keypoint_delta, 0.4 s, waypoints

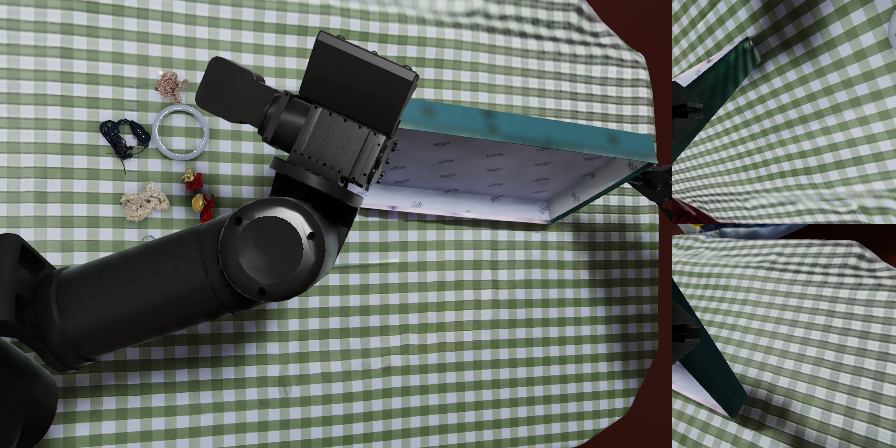R 622 661 84, -31 88 36, 16 42 -89, 0. L 244 665 116, 44 88 18, 32 -34 89, 0. Camera 867, 31 95 3, 95 -31 0

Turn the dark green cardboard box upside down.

R454495417519470553514478557 L496485502522478520517486527
